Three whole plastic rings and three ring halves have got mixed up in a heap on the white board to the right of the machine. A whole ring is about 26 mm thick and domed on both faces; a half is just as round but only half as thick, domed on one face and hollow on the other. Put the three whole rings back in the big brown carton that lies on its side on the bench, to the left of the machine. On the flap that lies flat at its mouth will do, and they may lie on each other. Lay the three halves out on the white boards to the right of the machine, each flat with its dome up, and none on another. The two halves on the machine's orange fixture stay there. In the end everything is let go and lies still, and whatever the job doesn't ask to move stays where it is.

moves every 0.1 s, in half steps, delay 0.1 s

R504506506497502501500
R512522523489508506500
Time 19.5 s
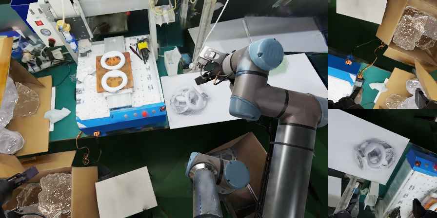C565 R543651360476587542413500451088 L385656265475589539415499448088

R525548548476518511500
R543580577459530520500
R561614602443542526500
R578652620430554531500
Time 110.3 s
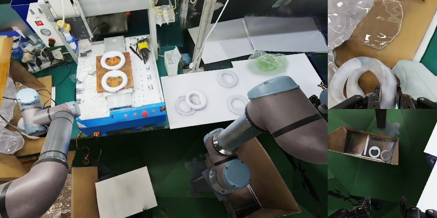C565 R689716344501600500448500585052 L328736349459591507575529560028

L494544500
L496540498
L496534498
L499524497
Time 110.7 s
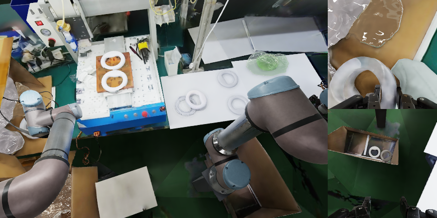C565 R689716344501600500448500585052 L327741350459591507575530559028

L499516497
L499510497497500501518
L499506497497500501518
L499504497497500501518
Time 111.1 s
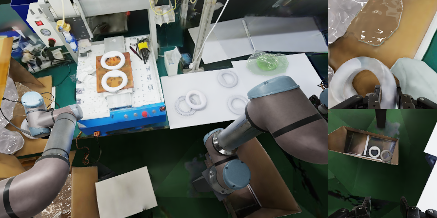C565 R689716344501600500448500585052 L327743350459591506575530559028

L501504498499500502518
L504490500500500500518
L506480500
L511468500
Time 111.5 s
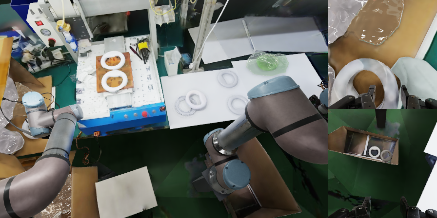C565 R689716344501600500448500585052 L327744349458591505575531559046

L512458498
L513452499
L513452499
L513450499
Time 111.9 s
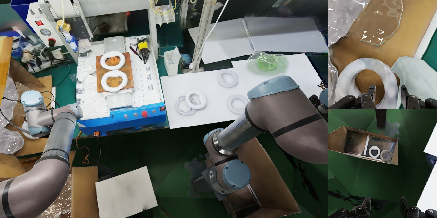C565 R689716344501600500448500585052 L328740349459591505575531559046

L513450501
L510458502
L507468503
L504478502
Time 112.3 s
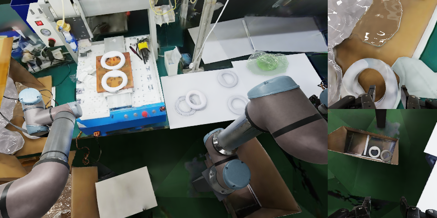C565 R689716344501600500448500585052 L330736349459591505575531559046

L502486501
L501488503
L501492503
L501494503
